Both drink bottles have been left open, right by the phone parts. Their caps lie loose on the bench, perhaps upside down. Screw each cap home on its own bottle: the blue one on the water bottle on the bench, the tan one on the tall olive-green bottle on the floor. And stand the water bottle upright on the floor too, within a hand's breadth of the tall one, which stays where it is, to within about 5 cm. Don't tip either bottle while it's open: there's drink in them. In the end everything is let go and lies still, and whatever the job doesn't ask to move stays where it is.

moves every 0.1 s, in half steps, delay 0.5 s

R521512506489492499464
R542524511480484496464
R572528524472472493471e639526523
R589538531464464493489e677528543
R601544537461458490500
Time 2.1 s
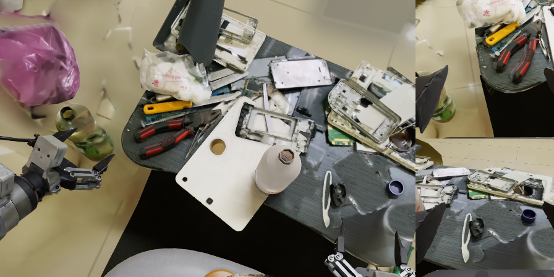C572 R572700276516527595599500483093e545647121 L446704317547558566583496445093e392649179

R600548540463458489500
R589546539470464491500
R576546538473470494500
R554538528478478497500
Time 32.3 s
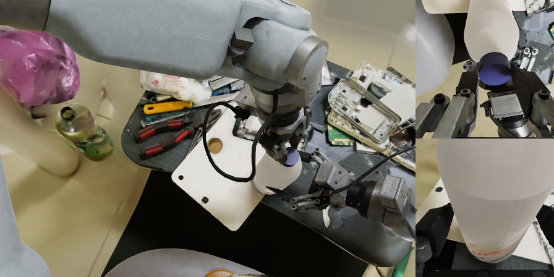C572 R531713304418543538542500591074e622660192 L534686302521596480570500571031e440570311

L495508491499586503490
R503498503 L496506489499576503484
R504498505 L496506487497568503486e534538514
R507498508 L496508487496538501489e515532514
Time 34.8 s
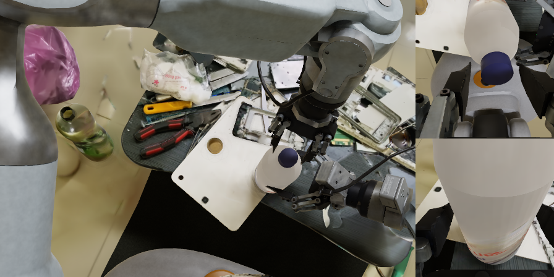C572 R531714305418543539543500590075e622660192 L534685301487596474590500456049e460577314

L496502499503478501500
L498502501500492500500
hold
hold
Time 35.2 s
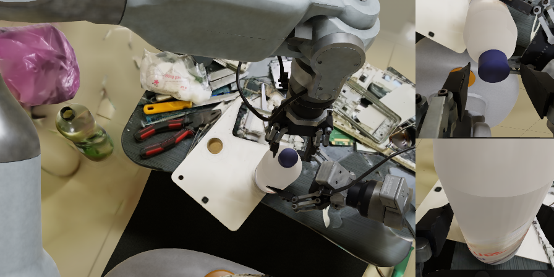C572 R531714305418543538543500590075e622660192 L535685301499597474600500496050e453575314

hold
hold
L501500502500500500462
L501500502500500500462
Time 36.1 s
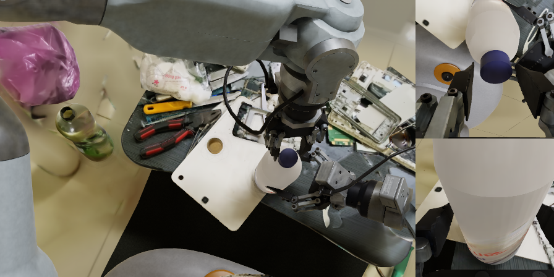C572 R531713305418543538543500591075e622660192 L534685301502597475599501511036e450574313

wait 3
R500500500500500500519
R500500500500500500519
R500500500500500500516
R500502500500500500507
hold
hold
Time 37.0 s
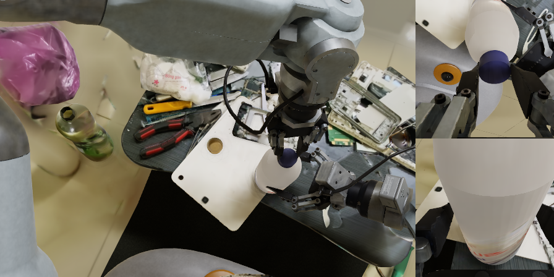C572 R531713304418543538542500591076e622660192 L534685301502597475599501511031e450574313

hold
hold
hold
hold
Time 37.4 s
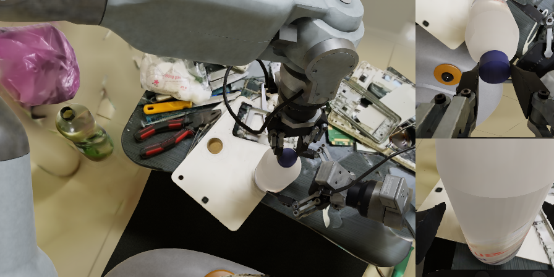C572 R531713304418543538542500591092e622660192 L534685301502597475599501511031e450573313

L498474501500488500490
L495450504500478500490
L470432518502468499490
L444432527502460499490
L414460531500462500490
L400488528500466500490
L389502521501468502490e393490458
L391500516501470502490e394490449
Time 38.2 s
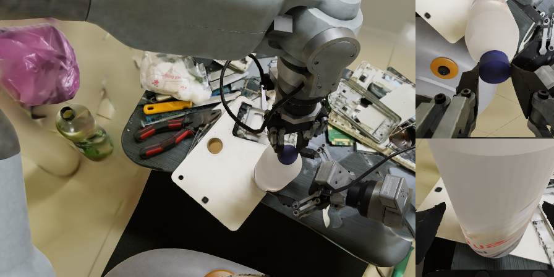C572 R531713305418543538542500591092e622660192 L533679302505597475597501522031e444571311

R500496500 L390500512500474500490
R500492500499502498500 L389500510500476500490
R498490501497504499500 L389500508500480500490
R494486502497506499500 L391500507500484500490
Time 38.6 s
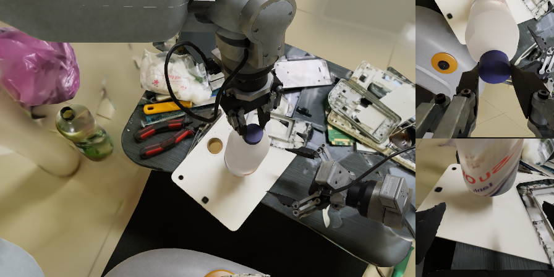C572 R531713305418543538542500591092e622660192 L515672309512597478588500548031e423568305

R488492502497508497500 L393500507498486501490e415524430
R482494502499508496500 L393498509500490500490e422526427
R477498501499508496500 L390498512501492502490
R477500501497508497500 L391500509
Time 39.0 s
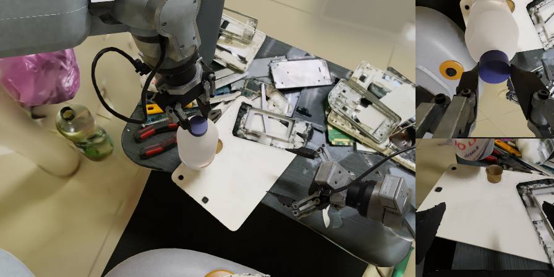C572 R531713305419543539543501590092e622659192 L493672312515597481577500564031e401570294

R475502500497508499500 L394498511
R475502502497510499500 L395498514e444560428
R473506503497510497500 L398498516e457546430
R473504503497508497500 L395496514
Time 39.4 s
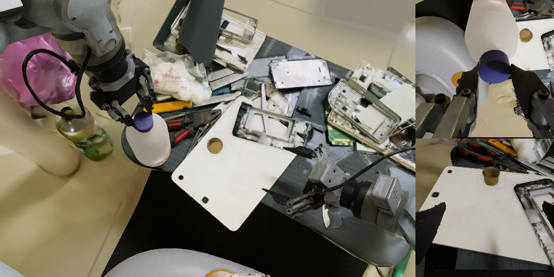C572 R529712305422546543549501587092e622659191 L470672314517597482571501570031e383577280

R473504503497508497500 L393498515
R476506504499510496500 L388498517e500440432
R474508505499510496500 L385504516e514416442
R472510505497512497500 L383508516501494502490
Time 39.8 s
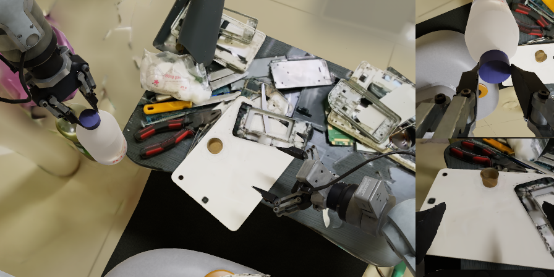C572 R525713306426549547555502584092e620661190 L448672315516597482571501570031e370589267

R473510507497512497500 L390528518500494500490
R472510505497510497500 L396540523e518458498
R475512506497512497500 L407560523e518468517
R475512508497512499500 L412572521499496504490
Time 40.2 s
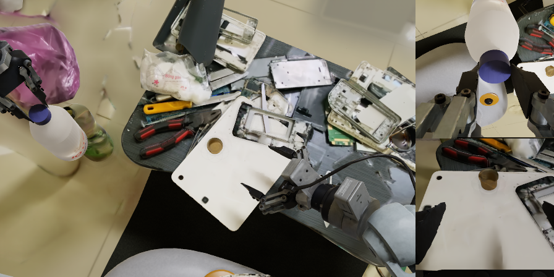C572 R521715308432552552561501579092e618665191 L427673318517597482572500570031e367586255

R475514506497512499500 L436590522
R477514508497512497500e484518516 L451596525
R480510505497508499500e496508518 L468578519e494536534
R487504504499504498500 L479556513e501520527
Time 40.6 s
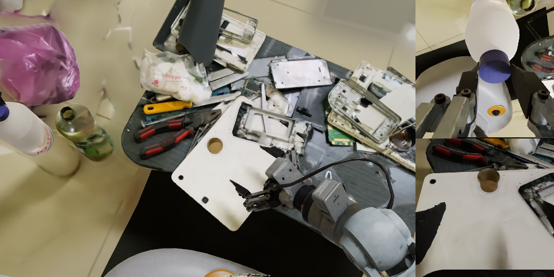C572 R516718310438555556568501574092e613671192 L407679322518597483571499571031e369579251

R493504504 L485530511
R494502502499502498500 L491522505500498500490
L493508504
Re511490509 L494502502
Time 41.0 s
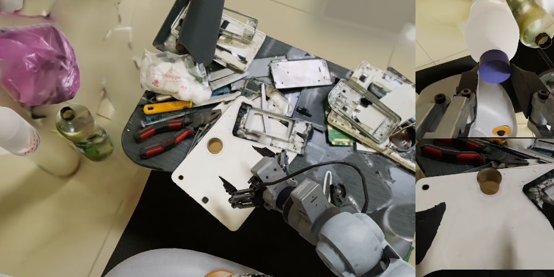C572 R512721311444557561574501567092e609676193 L395697326518597483570500571031e368585257

Re511490509 L494500502
R503498501 L494500502
L496500501
L496498501
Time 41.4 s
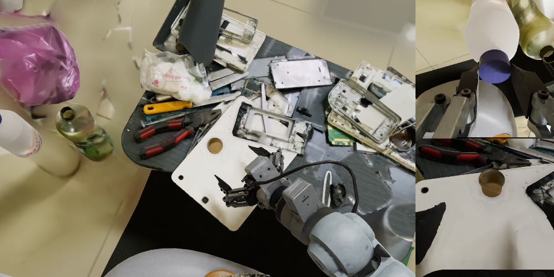C572 R511722312446557561575501566092e608677195 L393704327518597483570500572031e368589260

hold
hold
hold
hold
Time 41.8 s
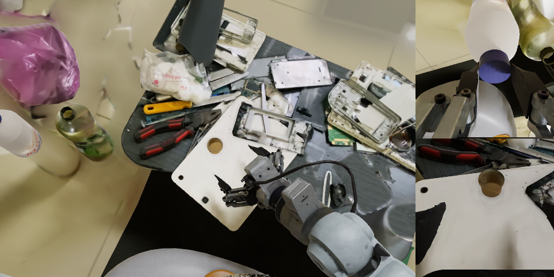C572 R511722312446558561575500566092e609676196 L393704328518597483569500572031e368589260

hold
R500500500500500500465 L500522500500498500490
R500500500500500500465 L500544500
R500500500500500500473 L501574497500494500490
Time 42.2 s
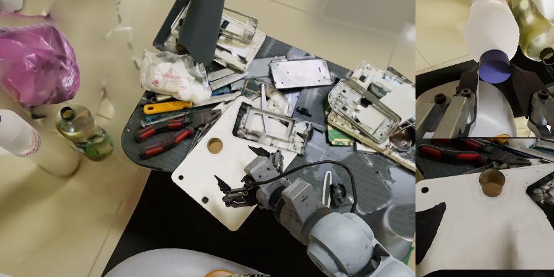C572 R511722312446558561575501566092e609676196 L393704328518597483569500572031e368589260

R500500500500500500490e515486512 L497590499498494501490
Re518482515 L491598492497496503490
L493600492498496501490e556498597
R479514524 L491598492
R457530546501502502500 L491598492496496501490
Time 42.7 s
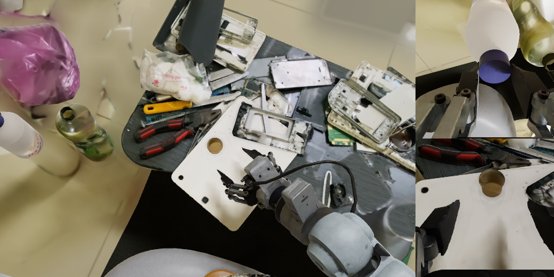C572 R511722312446558561575501566064e609675196 L393710328518597484568499573031e369590264

R462534544 L492598494
R477534531e491506549 L494598500e534560562
R488522521e506492542 L494586500501498502490e541550560
R492516515 L494574500
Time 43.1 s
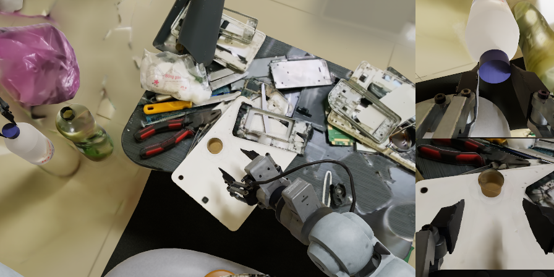C572 R510722313446558562575500566058e610675199 L393729328519597485566499575031e379586282

R496510508 L495556497
R501506504 L496540499e535528535
Re517484518 L499526503e539516535
Re518480521 L494520500
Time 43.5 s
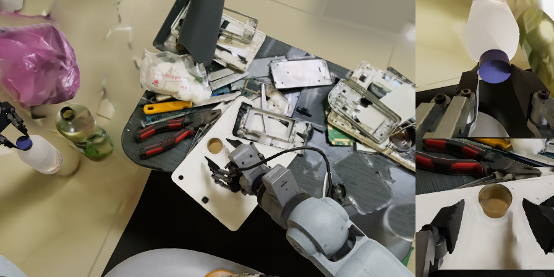C572 R503727320446557562576501565058e605680206 L392748328519597484565500576031e386596294

R505502503 L492514494
R504504501 L495510497
R504502501 L501506502e520502516
Re511488513 L499504498e520502514
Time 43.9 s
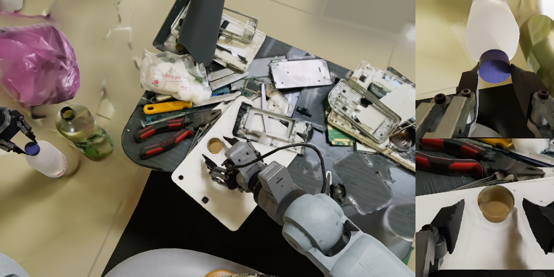C572 R502729321446557562576501565058e605679209 L393759328519597484564500577031e392604302

Re508490512 L501504496
L500504494
L500504494
L500504494
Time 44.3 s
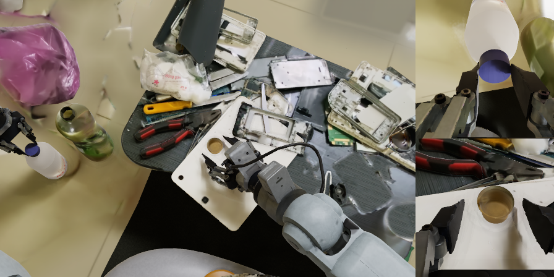C572 R502729321446557562576501565058e607678211 L392761328518597484564500577031e395606304

L500504494
L500504494
L500504494
L500504494
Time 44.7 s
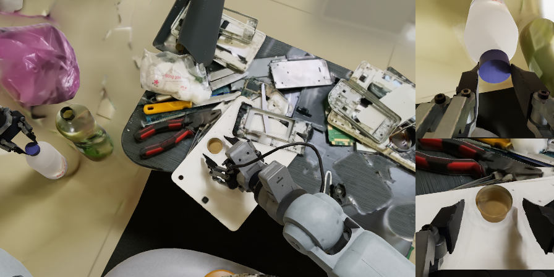C572 R502729321446557562576501565058e608677212 L392761328518597484565500576031e397606306

L500504494
L500504494
L500504494
R500500500500500500460 L499500496500498500520
R500500500500500500460 L496498499500498500520
R500500500500500500464 L496498499500498500517
R500500500500500500480 L496498501500498500506e508500506
R500500500500500500480 Le508500506
R500500500500500500480
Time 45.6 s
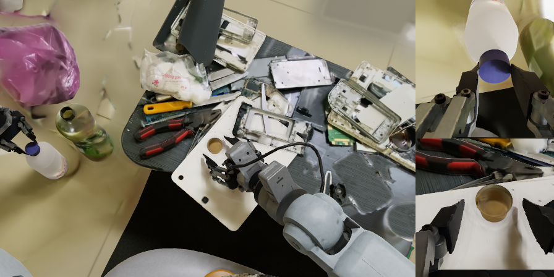C572 R502729321446557562576501565054e608676212 L391761328518597484564500576031e397606306

L497502497
L497502497
hold
hold
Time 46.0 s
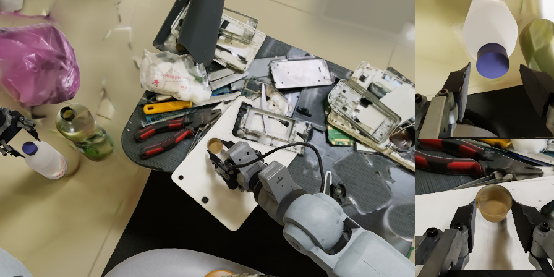C572 R502729321446557562576501565034e608676212 L391761328519597484564500577049e398606306

hold
hold
hold
R500480500495504504490 L500472500500500500511
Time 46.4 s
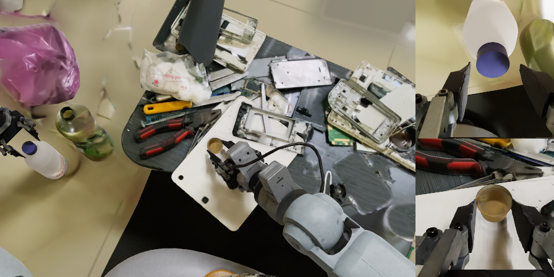C572 R502729321446557562576501565034e608676212 L391761328518597484564500577049e398605307

R498460501492506509490 L500444500500500500511
R496428501481514530490 L504408501500488494508
R497414499465524546490e502500489 L508388497500476487500e473408452
R491410503461526547490e492508501 L504384499501464483500e446418423
R476414504462524544490 L506386498499456479500
R459420503460524545490 L508388497497452473500
R449426500458524546490e462528524 L509384501497452472500e431464384
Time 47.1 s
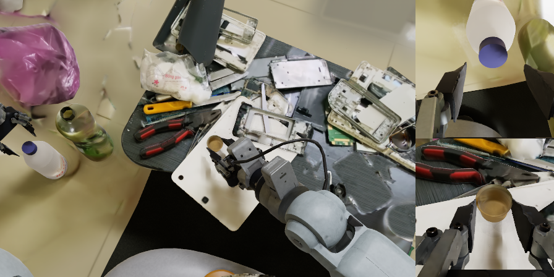C572 R502723321445557561578510562034e608677212 L390753329519597485562500578059e396599304

R443426500456524544490e467518539 L508380506494452470500
R444428502455522543490 L506376504490452472500
R437428502453522543490 L513376496488454470500
R440432503451522542490e447522543 L523378488485454469500e503446440
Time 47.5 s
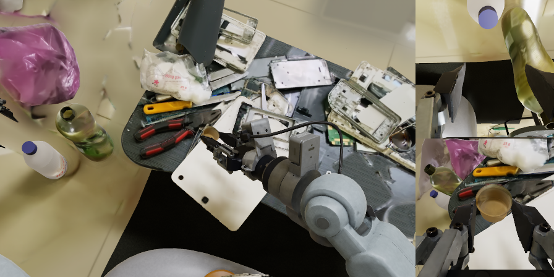C572 R498707321437554555577552537034e604680211 L391730328535593491538495592060e386584289

R437436500450520540490e445520544 L544390473483456468500e500452430
R440442503451520538490 L563396468481458464500
R437444502451518536490 L581408458479460463500
R437448502452516533490 L587420452476462462500
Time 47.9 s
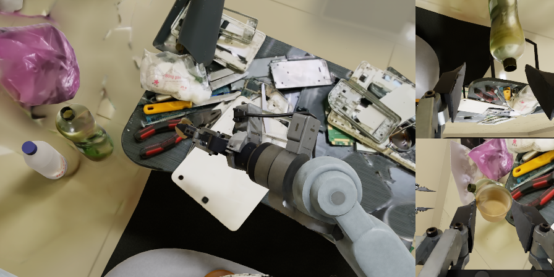C572 R486693320428550549558581501034e595686218 L393705328556583502501497600060e378575271

R440452503454516532490e446506539 L600430445473466458500e505470435
R441456501453516531490e454500539 L605436448473468458500e503476435
R448464503460512524490 L617442458473470456500
R449466498463508521490 L621450463470472455500
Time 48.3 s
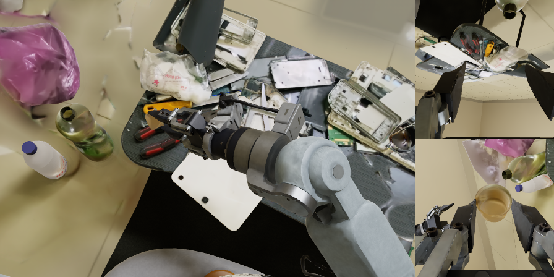C572 R473681319421546542530587462034e582690226 L402682324572568514469513594060e379565259

R473482503479506511490 L612470477473478458500
R491494505495502504490e506494511 L600486489477484463500
R501500504e519492506 L574498500485490474500
R503502503 L552500504490494482500
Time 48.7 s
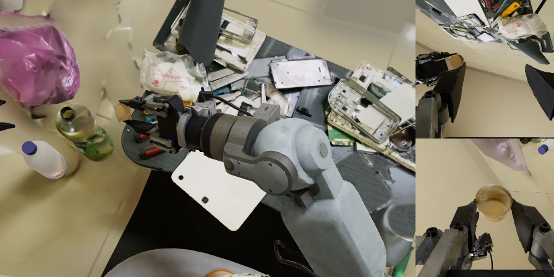C572 R461672319416541536506573432034e571692233 L421668316584549524453541579060e381559249

L527500504495496491500
L512498498
L504498499
hold
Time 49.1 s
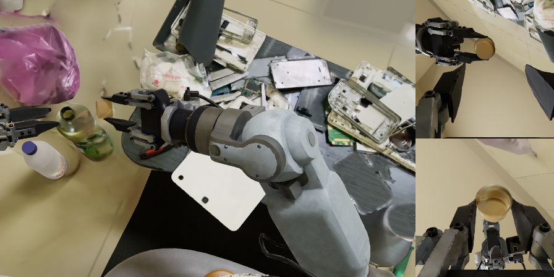C572 R456668318414539533499564423034e566692236 L441664313590531531457566562060e380560247

hold
hold
hold
hold
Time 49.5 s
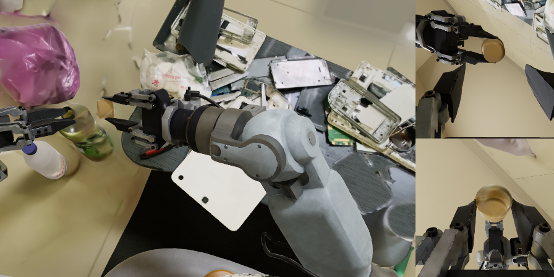C572 R456668318414539534499564423034e567692237 L446664313591526532459570558060e378563249

hold
L532510512
L563522525500502500500
L566518515
L547512509
L529508505
L522506501
L510506499
L506504498
hold
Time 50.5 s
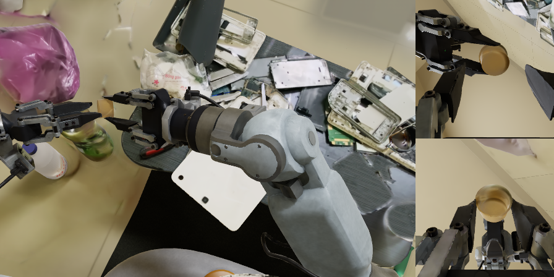C572 R456668319414539534499564423034e567692237 L456667318591526532459570559060e376567251

hold
hold
hold
hold
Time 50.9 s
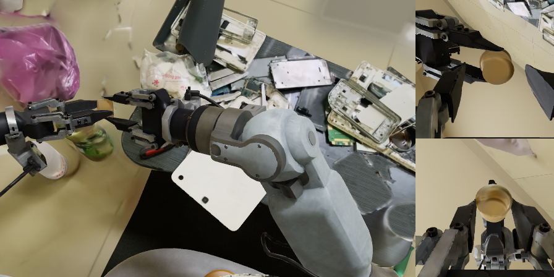C572 R456668319414539534499564423034e567692237 L459668318591526532460570559060e375569252

hold
L499500498500500500460
L500500500500500500460
L500500500500500500461
L501498497499502498479
L501498497499502498479
L501498497500500500479
hold
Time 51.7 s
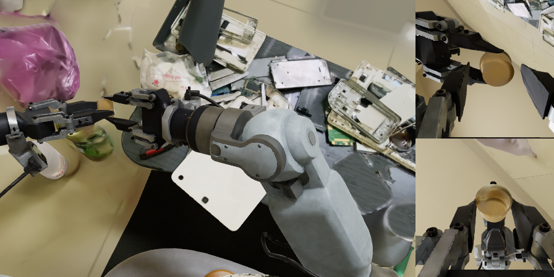C572 R456668319414539534499564423034e567692237 L459668318591526531459570559042e375569252

hold
hold
hold
R501502502500500500530
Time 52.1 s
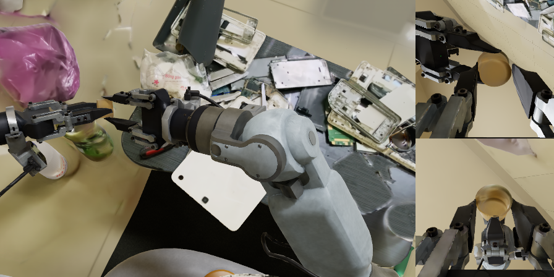C572 R456668318414539534499564423034e567692237 L459668318591526531460570559034e375569252

R501502502500500500530
R500500500500500500525
R499496496500500500509 L496502506
R499496496 L496502506
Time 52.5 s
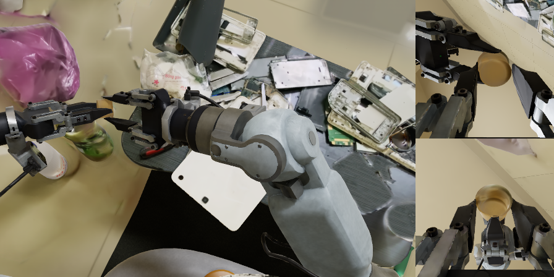C572 R456668318414539534499564423034e567692237 L459668318591527531459570558034e375569252

R497498497 L496502506
L497500503
hold
hold
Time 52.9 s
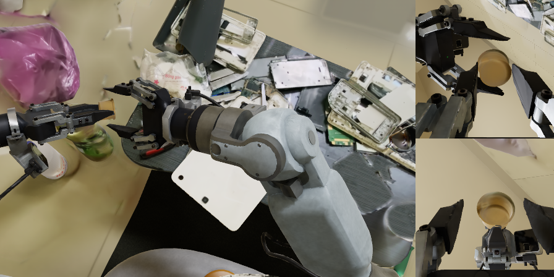C572 R457669319415539534499564423061e567692237 L460668317592526531460571559034e375569252

hold
R516492492 L477494493494500502490
R535484486 L452488484489498504490
R556476483 L435504488467488515490
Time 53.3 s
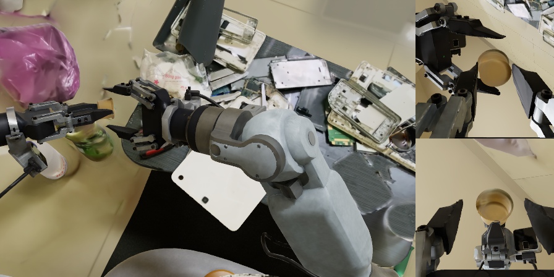C572 R456668319415539534499564423062e567692236 L459668318591526531460570559034e375568252

R563472479 L433522489447480524490
R563472479 L449550500442474528490
R560472478 L467572509443472526490
R559474480 L480580509445470525490e543476557
R555476481 L479582513448466528490e547478564
R549480483e513502481 L477582514449462530490
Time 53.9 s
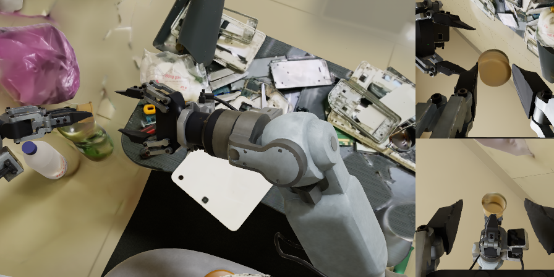C572 R464665315414540533499563423062e571691235 L449668316587538531452576542034e381560251

R545482485e507504483 L476578517453460529490
R534484488 L470570525457460529490
R525488494 L462566532460458531490
R513496496 L455558541465454533490
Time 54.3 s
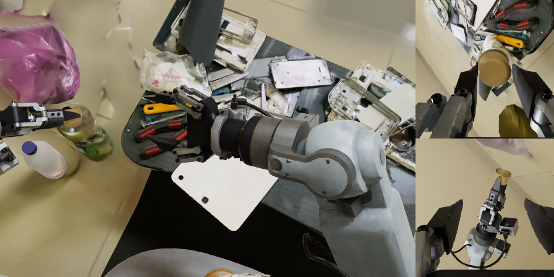C572 R475659311414539533499564423062e578690231 L441682319570566528432573497034e391552258

R506500498 L451554542469452534490
L446548548474452536490
L441544552477450537490
L449534549482456534490e556530559
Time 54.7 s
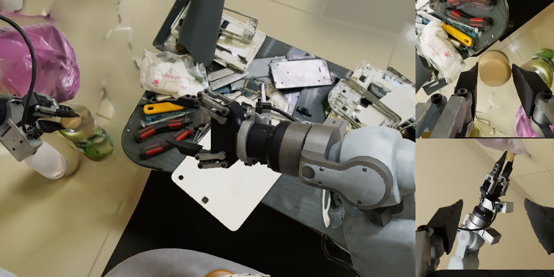C572 R483656308415539534499564423062e580690229 L434698324545587520427549452033e402550272

L454526545487462530490e538532549
L470516536493472522490
L480510528497482516490
L490506514498492507490
